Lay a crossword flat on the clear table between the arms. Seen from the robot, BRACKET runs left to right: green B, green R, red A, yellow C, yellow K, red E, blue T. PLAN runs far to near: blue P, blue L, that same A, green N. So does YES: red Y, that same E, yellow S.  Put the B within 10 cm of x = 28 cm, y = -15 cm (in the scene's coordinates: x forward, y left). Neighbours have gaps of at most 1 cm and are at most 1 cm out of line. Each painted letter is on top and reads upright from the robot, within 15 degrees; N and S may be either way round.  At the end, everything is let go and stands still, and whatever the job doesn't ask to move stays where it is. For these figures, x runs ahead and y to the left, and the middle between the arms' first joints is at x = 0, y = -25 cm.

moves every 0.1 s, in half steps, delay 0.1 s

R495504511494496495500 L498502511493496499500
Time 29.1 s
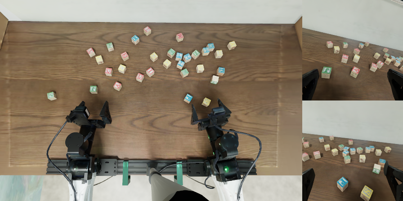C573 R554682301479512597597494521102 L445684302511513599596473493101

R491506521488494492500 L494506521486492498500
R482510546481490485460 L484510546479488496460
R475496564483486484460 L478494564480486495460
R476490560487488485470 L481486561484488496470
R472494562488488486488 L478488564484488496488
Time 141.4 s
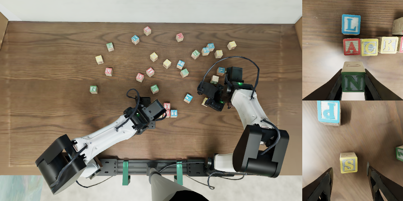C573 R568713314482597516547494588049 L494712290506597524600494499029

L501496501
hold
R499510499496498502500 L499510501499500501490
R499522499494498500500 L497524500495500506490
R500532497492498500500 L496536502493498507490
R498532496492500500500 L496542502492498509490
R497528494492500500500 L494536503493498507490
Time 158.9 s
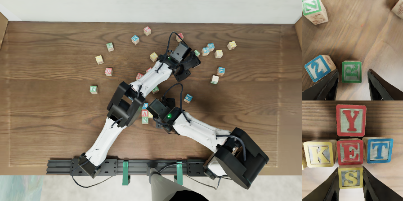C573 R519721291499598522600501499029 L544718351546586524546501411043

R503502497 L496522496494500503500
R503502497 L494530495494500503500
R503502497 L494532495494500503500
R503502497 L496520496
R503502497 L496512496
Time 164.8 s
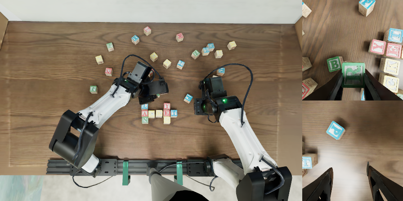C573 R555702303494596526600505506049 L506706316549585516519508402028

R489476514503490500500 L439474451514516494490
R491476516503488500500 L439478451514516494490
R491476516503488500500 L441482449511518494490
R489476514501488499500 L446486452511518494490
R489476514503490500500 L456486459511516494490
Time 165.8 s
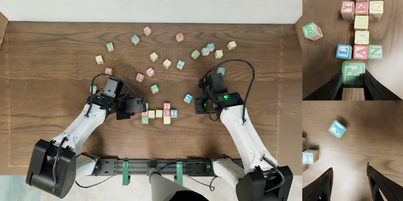C573 R555699303495597523599503510049 L485709299552584512506510401028

R489480514504492501500 L496494496504506496490
R489482514504492501500 L497498497503506497490
R490484513504492501500 L499502499500504497490
R490484513504494501500 L500508500499502499490
R490484513504494501500 L500508500499502499490
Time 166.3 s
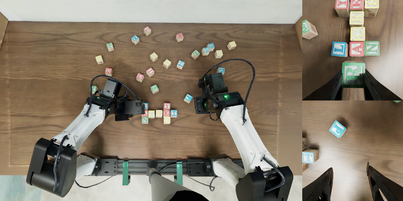C573 R555699303495597523599503511049 L484711298552585509503509400028

R490484513504494501500
R490484513504494501500 L499496501
R490484513504494501500 L500492503
R492484514504494501500 L500492503
R493488513 L500492503
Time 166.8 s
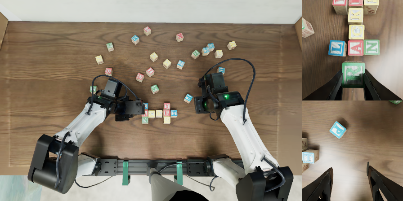C573 R555698304495597524599503512049 L484712298552585508503507400028

R495494506 L500492503
R496496504 L500492503
R496496504 L500492503
R496496504 L501494501
R496496504 L501494501
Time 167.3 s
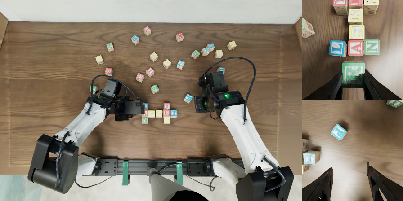C573 R555697304494597524599503512049 L484712298552585508503508400028

R496496504 L501494501
R496496504 L500494500
R497498503 L500494500
L501494501
L500494503
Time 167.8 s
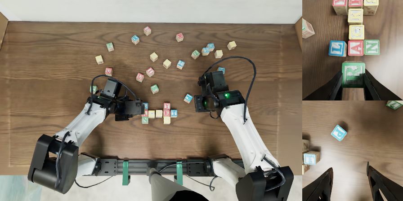C573 R555697305494597525599503513049 L484712298553585508502508400028

L501494501
L501494501
L501494501
L501494501
L500494503
L501494501
L501494501
L500494503
L500494500
L500494503
R489502506497496500500 L500494503
R478502512497492500500 L500494500
R455506521494488500500 L500494503
R437508529494486500500 L499494501
R443508526494490500500 L500494503
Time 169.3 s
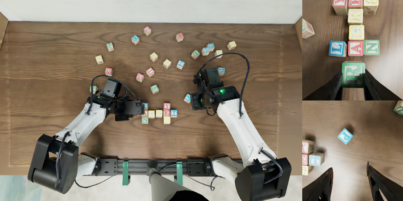C573 R549697308493597522598503519049 L484712298553585508502508400028

R443508529494494500500 L500494503
R437508534496496499500 L500494503
R433510536496494499500 L501494501
R435512534496496499500 L501494501
R433510536496496499500 L499494501
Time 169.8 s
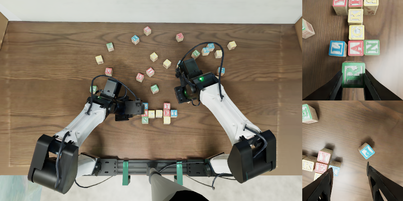C573 R534699315491598517595504530049 L484712298553585508502508400028

R435510534494496497500 L501494501
R435514534494494497500 L501494501
R433516536496494496500 L500494500
R435518534496494496500 L501494501
R436522533494494495500 L501506499497500500490
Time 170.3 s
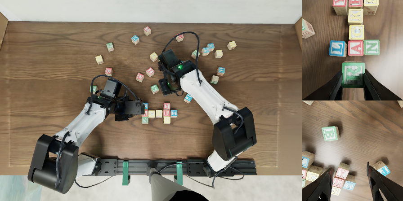C573 R519701324490599514593504538049 L484712298553585508502508400028

R443522531494494495500 L500516497493500502490
R451522528494494495500 L501522496492502503490
R469516518 L501522496492502503490
R481522512496498496500 L503522497494502503490
R486526509496498496500 L506524500494502503490
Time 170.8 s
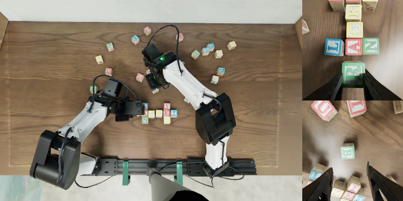C573 R507705330491599510590504543049 L484714297552585505502505400028

R487532507494496495500 L506528497493502502490
R492530503494496495500 L504526496493502502490
R497526500496498496500 L504522496494502503490
R501522499496498496500 L507520496494504503490
R501524499496500496500 L507522496494504503490
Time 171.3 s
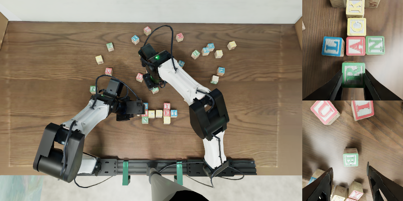C573 R505709331493599507589504545049 L485718298551586503502502400028

R501526499496500496500 L508522497
R501528499496500496500 L510520498
R501520499 L510514495
R501516499 L508512491496504502490
R500510500 L505510491
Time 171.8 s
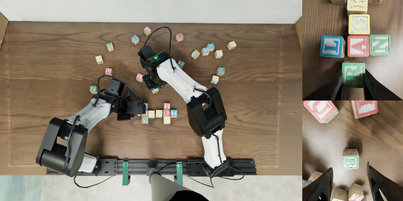C573 R505712331494600505589503545049 L485721299551586503502502400028

R500510500 L505508491
R500510500 L505508491
R500510500 L507508493
R500510500 L507508493
R501510499 L505508491
R503506500 L507506493
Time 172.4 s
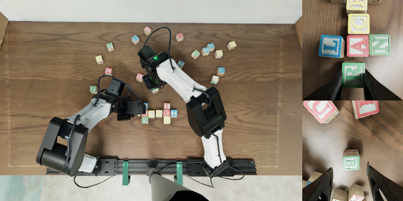C573 R505712331494600505589503545049 L485721299551586502502501400028

R504504498 L507506493
R504504498 L507506493
R504504498 L507506493
R504504498 L507506493
R504504498 L505506494
R504504498 L503504497
R504504498
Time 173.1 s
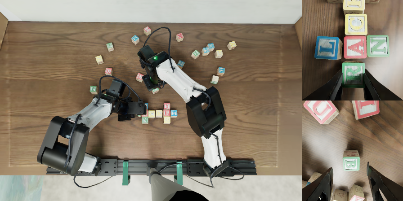C573 R505712331494600505589503545049 L486722298551586501501500400028

R504504498
R504504498
R503504497
R503504497
R503504497
R503504497
R503504497
R503504497
R503504497
R503504497
R506514497496500496500
R510524495493500496500
R508536497491500495500
R507538498491500495500
R504540501494500495500
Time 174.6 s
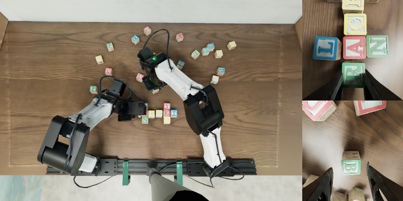C573 R505717330496600501589503545049 L486722298551586500500500400028

R500536506
R500520508
R503506506
R504500504
R504500504
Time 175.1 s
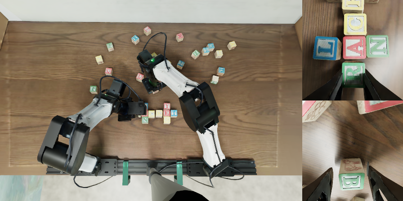C573 R505723330498600499589502545049 L486722298551586500500500400028

R504500504500502500469 L500498500500500500516
R504498504500502500469 L500498500500500500516
R503498503500500500485 L500498500500500500511
R503500503500500500489
R503500503500500500489
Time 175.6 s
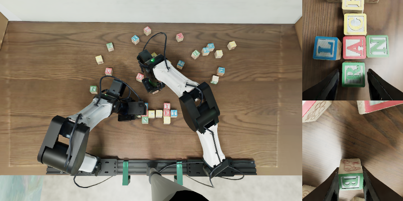C573 R505723330498600499589502545030 L486722298551586500500500400042

R503500503500500500489
R502482504503500503490 L500482503504500498500
R500462506507500504490 L502468504508500497500
R499436504510500507490 L504444507517500494500
R500410506516500509490 L505424510525500491500
R497394509519492512490 L495424517525496496500
R497390509520484514490 L485434522521494501500
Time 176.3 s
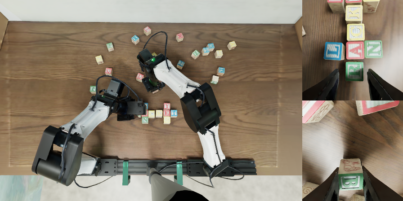C573 R505719331496600501589503545030 L486714298553585506500507400042

R499410504516476509490 L464452541516490507510
R500430503513470507490 L447458565517486511510
R500444503511472505490 L445466567517486511505
R500448503511472505490 L441476568515488514500
R500448503511472505490 L435484568510488515500
